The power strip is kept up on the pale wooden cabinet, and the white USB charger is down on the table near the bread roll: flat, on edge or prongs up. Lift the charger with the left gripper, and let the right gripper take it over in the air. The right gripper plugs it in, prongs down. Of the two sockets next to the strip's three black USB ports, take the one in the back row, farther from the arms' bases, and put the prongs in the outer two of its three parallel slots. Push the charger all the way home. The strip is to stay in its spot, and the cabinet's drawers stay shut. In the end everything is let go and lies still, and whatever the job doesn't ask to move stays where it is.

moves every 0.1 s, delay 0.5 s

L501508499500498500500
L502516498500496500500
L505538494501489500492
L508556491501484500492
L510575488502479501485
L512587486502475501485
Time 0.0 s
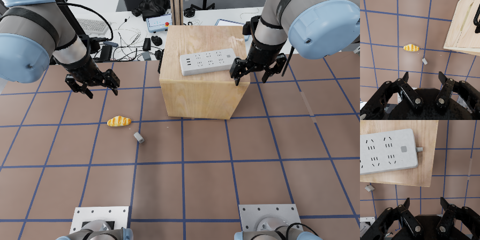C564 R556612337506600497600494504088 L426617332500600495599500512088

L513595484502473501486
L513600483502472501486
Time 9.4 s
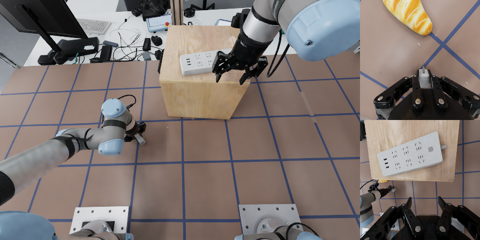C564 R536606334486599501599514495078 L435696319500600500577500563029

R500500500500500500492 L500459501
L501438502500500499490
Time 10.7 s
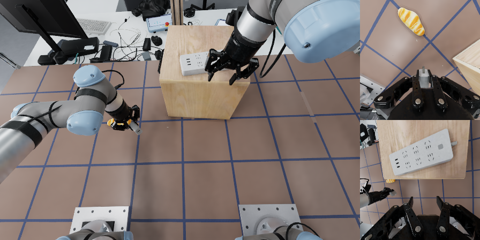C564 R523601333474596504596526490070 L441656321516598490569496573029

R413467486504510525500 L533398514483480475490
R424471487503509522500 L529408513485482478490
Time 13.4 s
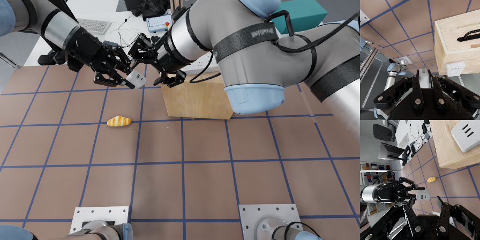C564 R469585326433572521568570476070 L461595329567571478531500595029

R494507502500501500460
R496504501500501500460
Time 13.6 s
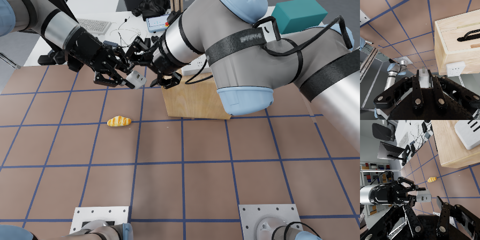C564 R466587326433572520568570476070 L461595329567571478531500595029

R499502501500501500460
R501500500
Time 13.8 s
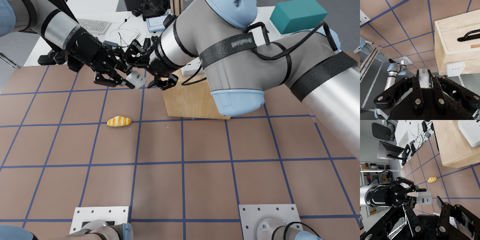C564 R464589327433572520568570476070 L461595329567571478531500595029

R501499500500500500460
R501499500500500500460
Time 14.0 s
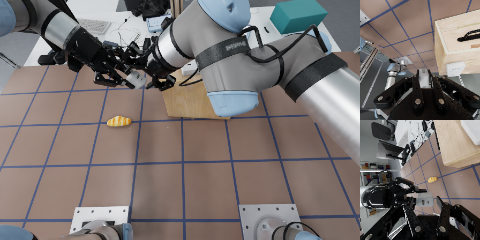C564 R462590327433572520568570476070 L461595329567571478531500595029

R501499500500500500460
R501499500500500500460
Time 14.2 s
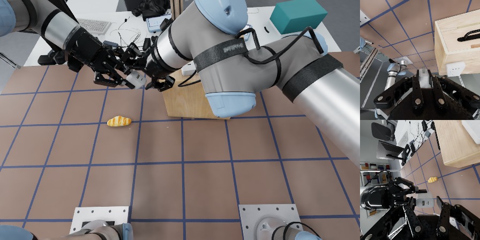C564 R462591327433572521567570476058 L461595329567571478531500595029

L500499500500500500526
L500499500500500500526
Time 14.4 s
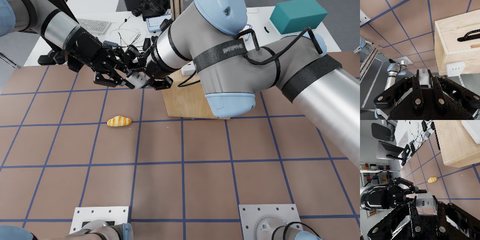C564 R462591327433572521567570476049 L461595329567571478531500595029

L500499500500500500526
L500499500500500500526
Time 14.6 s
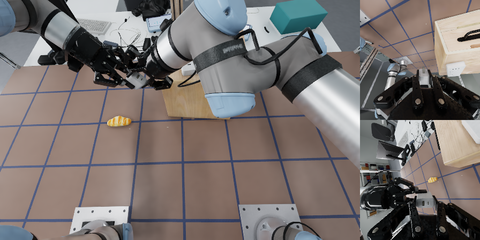C564 R462591327433572521567570476048 L461595329567571478531500595029

L494493502501500500518
L489488504
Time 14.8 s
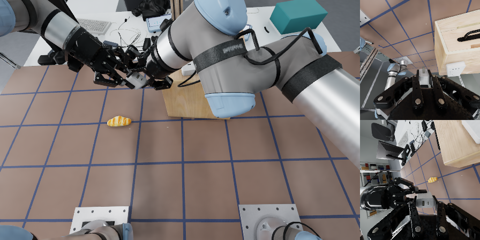C564 R462591327433572521567570476048 L461595329567571478531500595029

R504496499 L474473509
R507492498 L462461513
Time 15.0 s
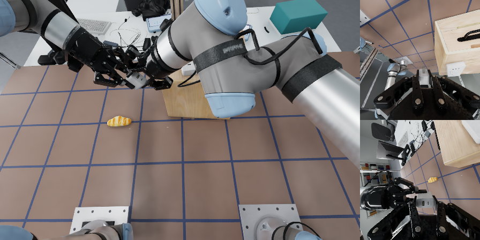C564 R462591327433572521567570476048 L461595329567571477531500595037

R520490506500497494490 L455456515
R532488514499493489490 L453454515
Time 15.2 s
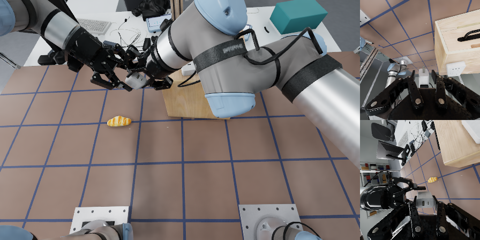C564 R462591327433572521567570476048 L460595329567571478531500595055

R548492533498487478490 L461462512
R561497548498482469490 L469471510
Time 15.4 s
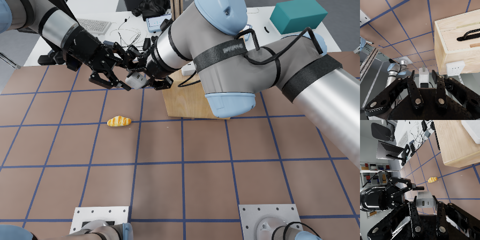C564 R462591327433572521567570476048 L459593329567571478531500595055

R570502560497478462490 L479482507
R576505566497476458490 L487490505
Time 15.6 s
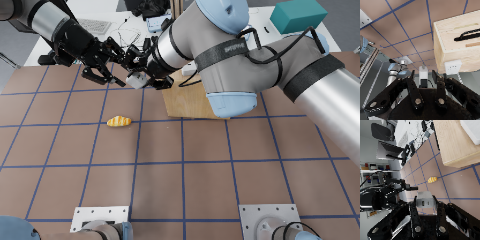C564 R463590327434572521568569476048 L454588331567571478531499595055

R580506569496474456490 L493496503
R581507571496474455490 L496499502
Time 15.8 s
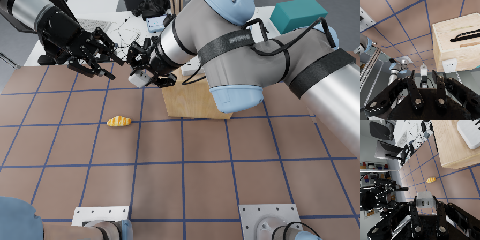C564 R468589329437575518572566478048 L449582333567571478531499595055

R579509568496476459490 L498501501
R575510565497478464490 L498501501
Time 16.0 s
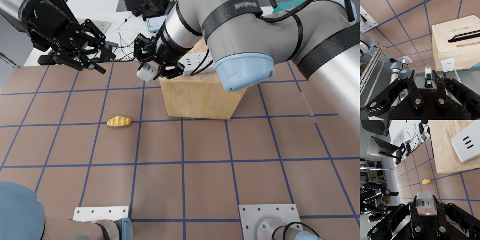C564 R475588336447584513582555483048 L446579334567571478531499595055

R564512555497484474490 L499502501
R554514546498490483490
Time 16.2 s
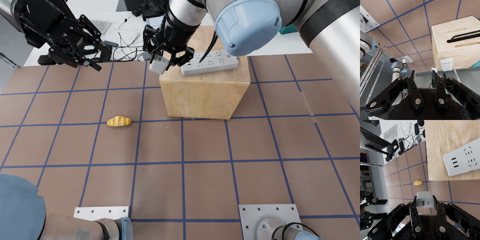C564 R484589344462592508592539491048 L444577334567571478531499595055

R539513534499494491490
R528511525499497495490
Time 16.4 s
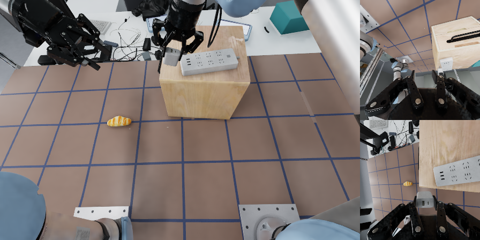C564 R494590353479598503598521501048 L444577334567571478531499595055

R517508516
R510505509
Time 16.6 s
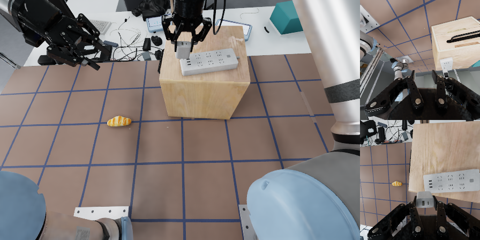C564 R503591360493600501599507509048 L444577334567571478531499595055

R505503505
R502502503
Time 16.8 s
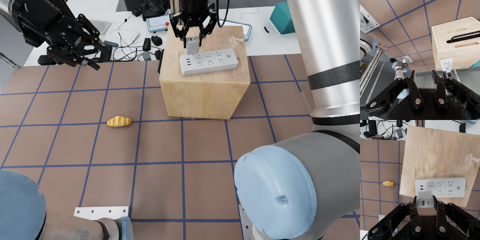C564 R509592366499600500599501513048 L444577334567571478531500595055

R501502502
R500502501
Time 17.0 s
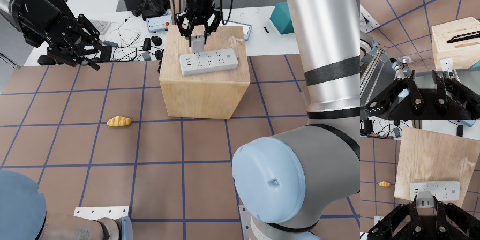C564 R512593368501600499599499514048 L444577334567571478531500595055

hold
hold
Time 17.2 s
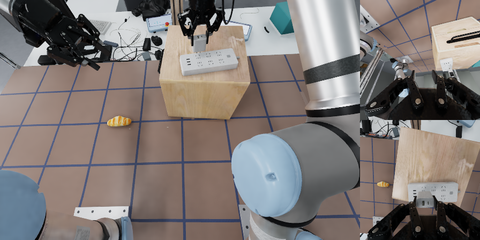C564 R513594369501600499599499514048 L444578334567571478531500595055

hold
hold
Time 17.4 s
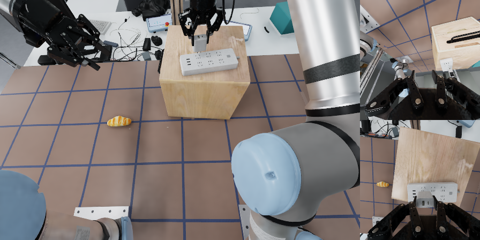C564 R513594369501600499599499514048 L444578334567571478531500595055

hold
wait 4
R500501500
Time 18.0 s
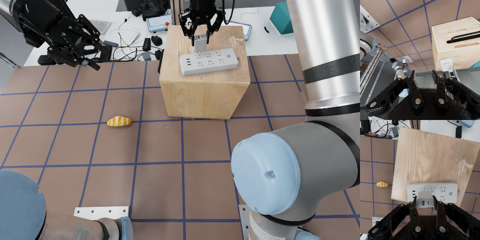C564 R513595370502600499599499514048 L444578334567571478531500595055

R500503500
R500507499
R499510499501501501490
R499511498
R499511498
R499509498
R500506499
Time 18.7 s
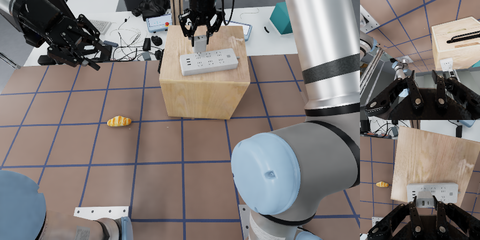C564 R513596370502600499599499514048 L444578334567571478531500595055

R500503499
hold
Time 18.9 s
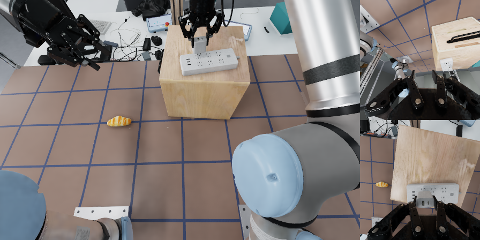C564 R513597370501600499599499514048 L444578334567571478531500595055

hold
hold
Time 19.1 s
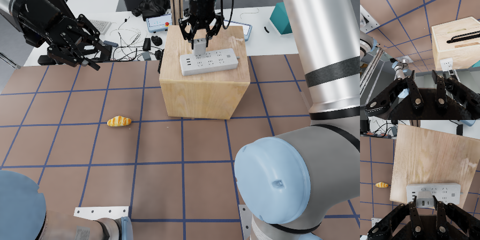C564 R513598369501600499599499514048 L444578334567571478531500595055

hold
hold
